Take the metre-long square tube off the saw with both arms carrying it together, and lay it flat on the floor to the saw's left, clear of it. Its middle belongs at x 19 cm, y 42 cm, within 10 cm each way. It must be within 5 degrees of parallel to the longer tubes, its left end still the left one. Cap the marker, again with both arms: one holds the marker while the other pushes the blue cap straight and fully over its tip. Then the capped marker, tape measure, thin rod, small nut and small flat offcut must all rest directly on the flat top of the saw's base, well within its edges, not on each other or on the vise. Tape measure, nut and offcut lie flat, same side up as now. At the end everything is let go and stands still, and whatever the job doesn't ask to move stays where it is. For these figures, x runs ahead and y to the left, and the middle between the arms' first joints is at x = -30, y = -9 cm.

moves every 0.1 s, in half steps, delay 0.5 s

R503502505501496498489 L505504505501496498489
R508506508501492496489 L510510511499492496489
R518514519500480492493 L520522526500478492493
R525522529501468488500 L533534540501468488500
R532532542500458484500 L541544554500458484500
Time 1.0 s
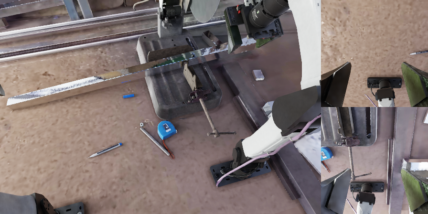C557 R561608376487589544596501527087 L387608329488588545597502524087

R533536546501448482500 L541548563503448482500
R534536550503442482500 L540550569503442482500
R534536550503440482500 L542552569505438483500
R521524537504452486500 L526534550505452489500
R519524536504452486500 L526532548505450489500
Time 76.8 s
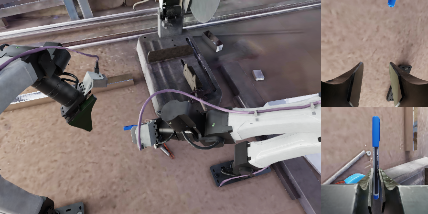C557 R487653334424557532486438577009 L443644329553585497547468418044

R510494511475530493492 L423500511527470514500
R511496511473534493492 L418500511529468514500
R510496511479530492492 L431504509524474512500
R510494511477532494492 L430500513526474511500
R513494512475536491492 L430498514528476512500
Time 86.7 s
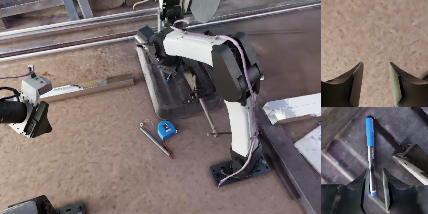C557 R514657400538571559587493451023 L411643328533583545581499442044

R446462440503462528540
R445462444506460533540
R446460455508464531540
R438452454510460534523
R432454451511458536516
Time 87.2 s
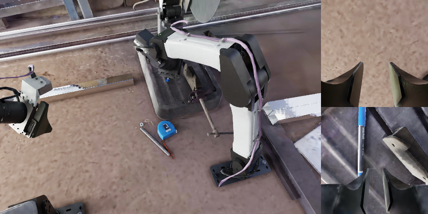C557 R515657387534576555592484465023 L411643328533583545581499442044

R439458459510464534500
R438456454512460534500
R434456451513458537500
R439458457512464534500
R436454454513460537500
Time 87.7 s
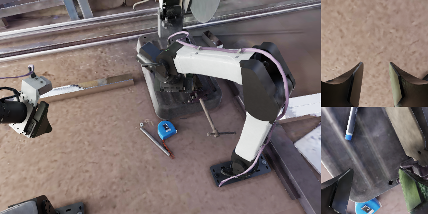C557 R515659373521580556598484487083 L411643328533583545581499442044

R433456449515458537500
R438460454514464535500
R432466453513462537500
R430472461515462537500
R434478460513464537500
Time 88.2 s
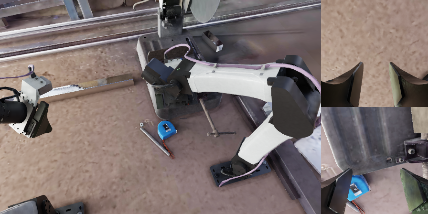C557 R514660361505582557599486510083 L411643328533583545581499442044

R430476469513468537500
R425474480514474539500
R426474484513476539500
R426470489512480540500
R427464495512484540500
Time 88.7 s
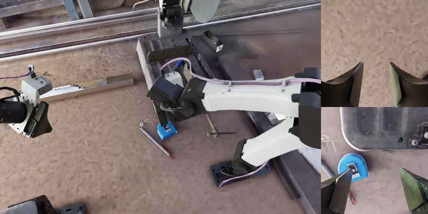C557 R514664348491581558593487533083 L411643328533583545581499442044

R427458495510486540500
R427458495508488539500
R429458496509488537500
R431462494509488537500
R431460494509488537500
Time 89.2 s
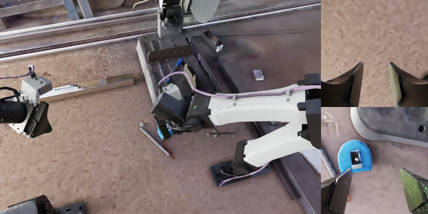C557 R514669344483580558589487545083 L411643328533583545581499442044

R432456499507492537500
R431450502507494537500
R433450503507494537500
R433450503507496537500
R433450503505496536500
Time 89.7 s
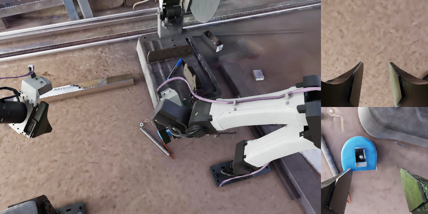C557 R513672342478579558586487549084 L411643328533583545581499442044

R435450503505496536500
R441454503504498532500
R450460503503498528500
R460472502501498519500
R472478505500500515500
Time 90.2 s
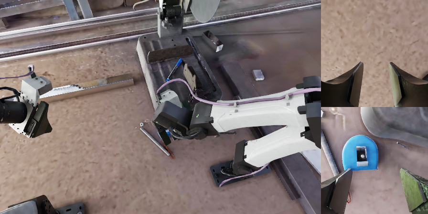C557 R511672342476578558585488551083 L411643328533583545581499442044

R481484503502500509500
R491492502
hold
hold
hold
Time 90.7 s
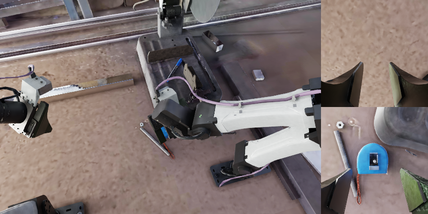C557 R505667342466573559585498552083 L411643328533583545581499442044

R502506501
R501512502
R499526504
R500540506
R504556507
R515566506498502491500
R519564507498502491500
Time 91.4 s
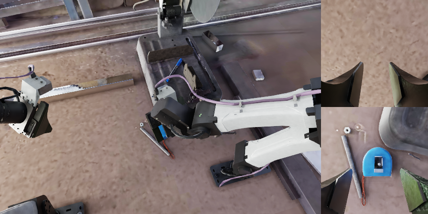C557 R504666342464572559585500552084 L411643328533583545581499442044

R517552505498502493500
R519546507498502493500
R521546508498502491500
R525550507497500489500
R526552505497500489500
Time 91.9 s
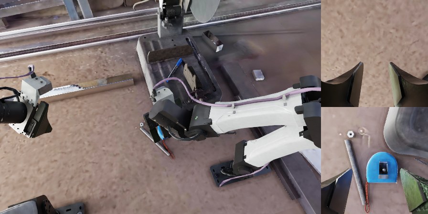C557 R501670343462571560585502552084 L411643328533583545581499442044

R528552503497500489500
R531556502495500486500
R532556498493498486500
R533556494492498483500
R534554490491498485500
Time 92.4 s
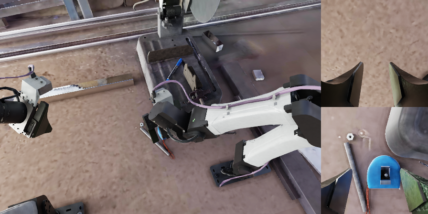C557 R500672344461569561586503551084 L411643328533583545581499442044

R534554490491498485500
R534554490491498485500
R534554490491498485500
R534554488490498485500
R534554488490498485500
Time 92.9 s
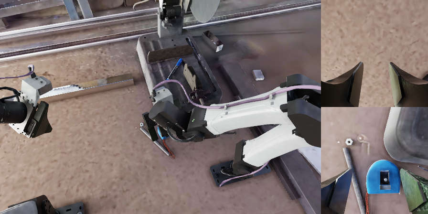C557 R499672346461567563586503551084 L411643328533583545581499442044

R534554488490498485500
R534554488490498485500
R530548487490498485500
R513514497498500493500
R501492504
R501492504
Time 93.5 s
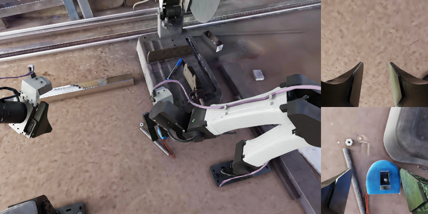C557 R500673346460567563586503551084 L411643328533583545581499442044

R501492504
R501492504
R501492504
R501494504
R501494504
R501494504
R501494504
R501494504
R499494504502502501460
R499494504502502501460
R499494504502502501460
R497494503501500502460
R495494503501500502460
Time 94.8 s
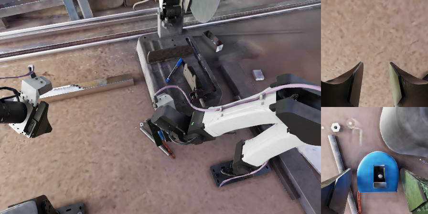C557 R504680344464573558585500552084 L411643328533583545581499442044

R495494503501500502460
R495492503
R495488503
R496472501
R494458498503500505490
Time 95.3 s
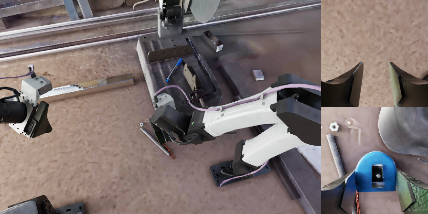C557 R504680344465573559585499552063 L411643328533583545581499442044

R497436497503500505490
R500426494
R505424491
R509430488
R514454485496500493490
R517474484496500491490
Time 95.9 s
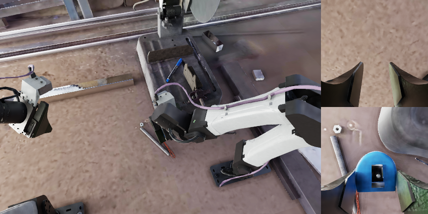C557 R504674344464572560586500552063 L411643328533583545581499442044

R512494485496498493490
R507502487497498495490
R499500489
R494498492
R491496494
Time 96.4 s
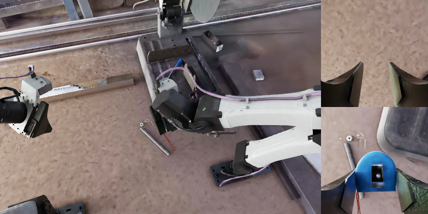C557 R504659344464571561586501551063 L411643328533583545581499442044

R489496493
R491496495
R493496496
R494496498
R494496500
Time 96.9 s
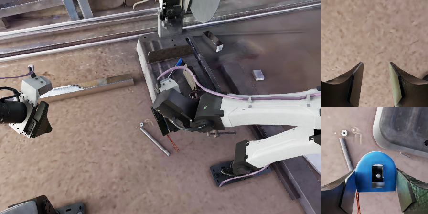C557 R506660343466573560586498551063 L411643328533583545581499442044

R496496501
hold
hold
hold
R497486503
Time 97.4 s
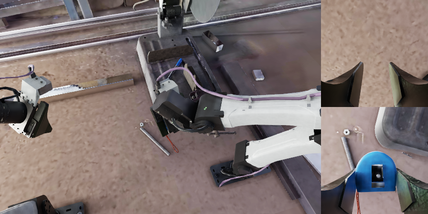C557 R505660343465572559586499551063 L411643328533583545581499442044

R498474508
R495452526
R501438542
R504448561498498493490
R505466568495494488490
R504492563493490486490
R500510562490486483490
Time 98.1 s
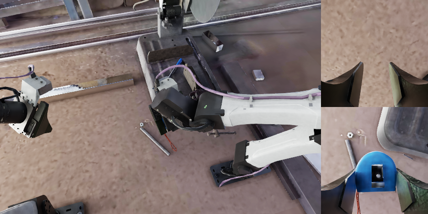C557 R503655344463571560586501551063 L411643328533583545581499442044

R493514566491484487490
R486510575492486490490
R486510552493486494490
R481508555495484497490
R479508565496484499490
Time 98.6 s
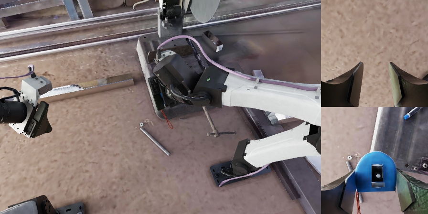C557 R503643359466569564589502546063 L411643328533583545581499442044

R475506585498486501490
R476508566498488501490
R474510566499486502490
R475512572499486504490
R472514590499486504490
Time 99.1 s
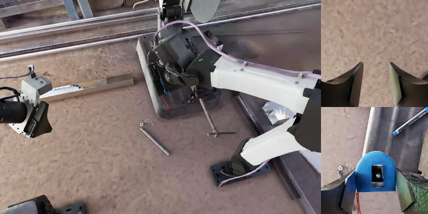C557 R503643372469572562589499547063 L411643328533583545581499442044

R479516573499490504490
R478520569499488504490
R477524570499486504490
R475528586499486504490
R483544589501488504490
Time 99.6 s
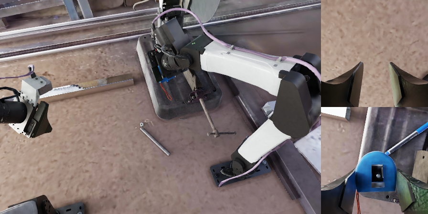C557 R502644387469573561589498546063 L411643328533583545581499442044

R484552574501488504490
R482552553501488504490
R480548538501488504490
R480542528503488505490
R483540524502488507490
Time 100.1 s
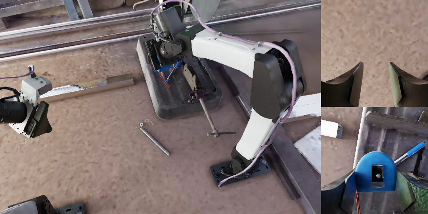C557 R501647401470573561589498546063 L411643328533583545581499442044

R487544519501490504490
R493552513499490504490
R495558505496490501490
R498562499494490500490
R498564499494490500490
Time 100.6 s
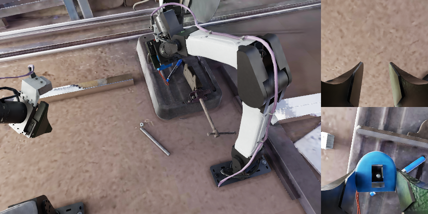C557 R500653407469572562588498547063 L411643328533583545581499442044

R501560498494490500490
R501558498494490498490
R501554498494490498490
R501550498494490500490
R501550498494492500490
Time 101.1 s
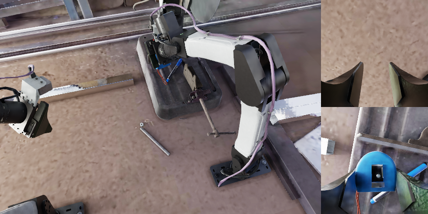C557 R499655409468571563588499547063 L411643328533583545581499442044

R501548496494492500490
R501548496494492498490
R503548497492492498490
R503540497492492498490
R501524498496494499490
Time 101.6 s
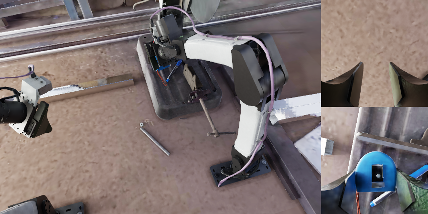C557 R499656409467571563588499547063 L411643328533583545581499442044

R496506499
R499504498
R499504496
R501504496
R501504496
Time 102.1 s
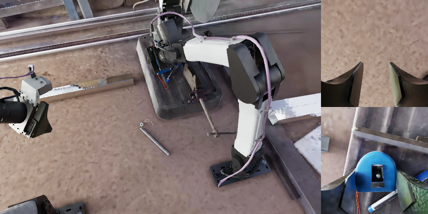C557 R499662409466572560587499549063 L411643328533583545581499442044

R501504496
R501504496
R501504496
R501504496
R501504496
R503504497498500499514
R503504497498500499514
R503504497498500499513
R501504496
R501502496
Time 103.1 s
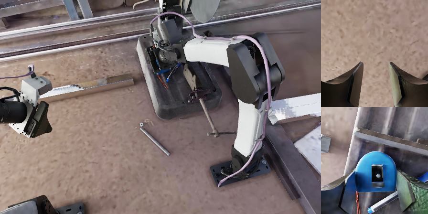C557 R499662409465572560586499551063 L411643328533583545581499442044

R501504496
R501504496
R501496498
R501486498
R499466498500500500500
R498446499
R499422498
R499396498
R501388480501500502500
R509388457500498500500
R515402429495496495500
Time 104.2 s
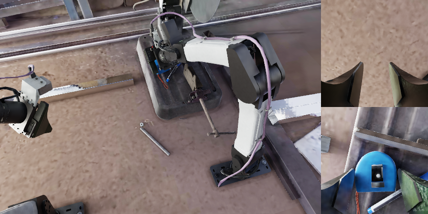C557 R499662409466573559586499551075 L411643328533583545581499442044

R511418412492494492500
R509434411490494491500
R512452408489494489460
R514466407489496489460
R516474401487496486472
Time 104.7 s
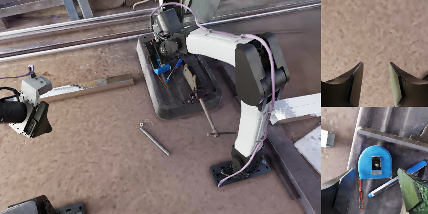C557 R501651405467576556586499551075 L411643328533583545581499442044

R516480424490500489500
R518492424489500487500
R519500420490502485500
R517504405488500484500
R517492430493502488500
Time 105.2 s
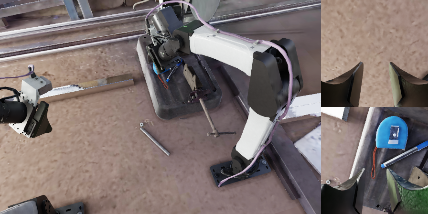C557 R499647388467582547581499559035 L411643328533583545581499442044

R517494434495502488500
R516500434495502488500
R512510416491500485500
R507516411490500485500
R506518415491502485500
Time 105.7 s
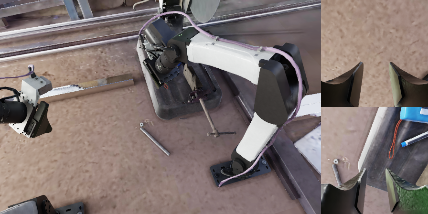C557 R498651373471589536577500564033 L411643328533583545581499442044

R507522419493502488500
R512510445496504491500
R509512449498504491500
R503516449498504491500
R500526438496502491500
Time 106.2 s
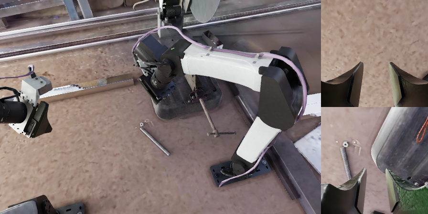C557 R496656358475593527573500568033 L411643328533583545581499442044

R500518454498504493500
R499520467500506494500
R494522476501506496500
R493528473502504494500
R494526476502504494500
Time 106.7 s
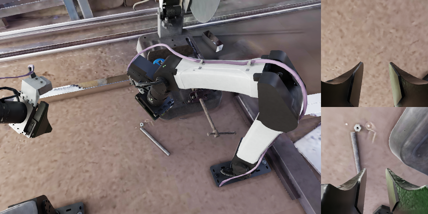C557 R495663345479596520571501571033 L411643328533583545581499442044

R494518482
R495512488503504497500
R498510491
R498512493
R499512489
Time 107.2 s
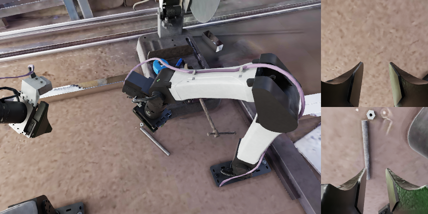C557 R494669338482597516570501571033 L411643328533583545581499442044

R499512489503502497500
R500508494
R501504498503504497500
R502502501503504497500
R502500501503504497500
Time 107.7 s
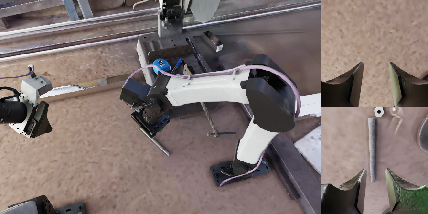C557 R493671335482597515570502571033 L411643328533583545581499442044

R502500501503504497500
R502498499503504497500
R502498501
R503498503
R505498505
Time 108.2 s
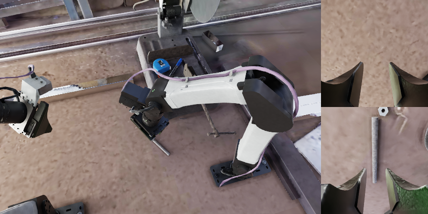C557 R493673335482597515570502572033 L411643328533583545581499442044

R505496505
R503496503
R501496502
hold
hold
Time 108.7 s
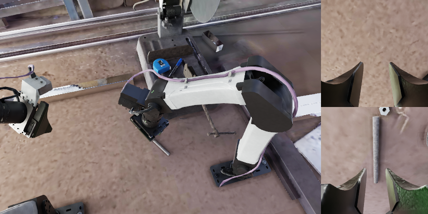C557 R493673334482597516571501571033 L411643328533583545581499442044

hold
R498504499
R498510499
R496524499
R496532499
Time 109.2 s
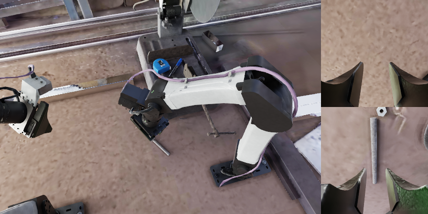C557 R493673335483597517571500570033 L411643328533583545581499442044

R497538497
R497532497
R497530497
R496528499
R497530497
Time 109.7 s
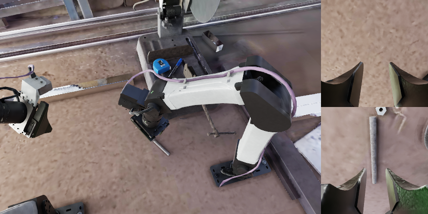C557 R493674334484597516571499570033 L411643328533583545581499442044

R499532498
R497526497
R498524499
R498522499
R499520498
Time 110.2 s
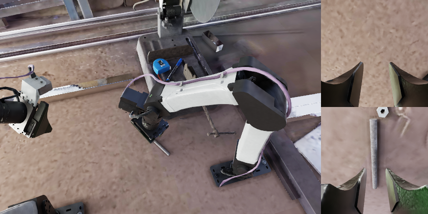C557 R493678334485597516571499570033 L411643328533583545581499442044

R501518498
R501516498
R501514498
R501514498
R501512498
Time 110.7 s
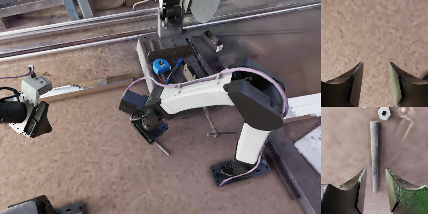C557 R493680334484597516571500570033 L411643328533583545581499442044

R498506499
hold
hold
hold
R498502499499498502467
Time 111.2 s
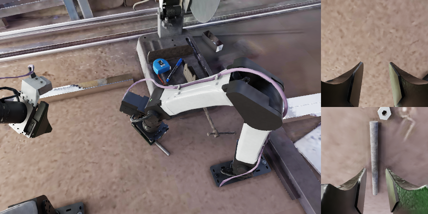C557 R493682334484597517571500570033 L411643328533583545581499442044

R498502499499498502467
R499502498499498502483
R501502496498498499491
R501502496498498499491
R501502496498498499491
R499498498
